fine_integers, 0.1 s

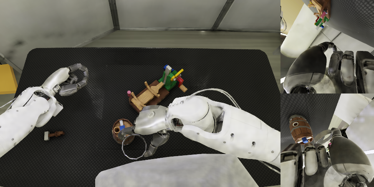R 294 62 155, -36 28 -89, -56 -83 -4, 74, tips -52 -55 202, -49 -143 202, -18 -77 99, 1 -78 93, 19 -85 82. L 546 252 149, 29 -82 -50, 95 32 2, 0, tips -38 94 188, -39 99 189, -21 74 101, -1 77 95, 18 83 84. Camera 176 52 786, 42 0 -91, 1 -100 0
29364,6243,15465,-27749,8428,6464,7420,-5154,-5547,20212,-4862,-14260,20173,-1847,-7689,9923,126,-7829,9317,1908,-8482,8204,54586,25225,14879,12798,17592,-7154,0,-3810,9372,18753,-3913,9874,18851,-2097,7423,10136,-101,7677,9468,1762,8288,8366

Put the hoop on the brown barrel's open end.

32717,8967,15054,-27173,9232,6267,3090,-5167,-5520,20210,-4864,-14263,20173,-1847,-7689,9923,126,-7829,9317,1908,-8482,8204,54588,25235,14874,12803,17590,-7160,0,-3810,9366,18756,-3912,9870,18849,-2097,7423,10136,-102,7677,9468,1751,8306,8351
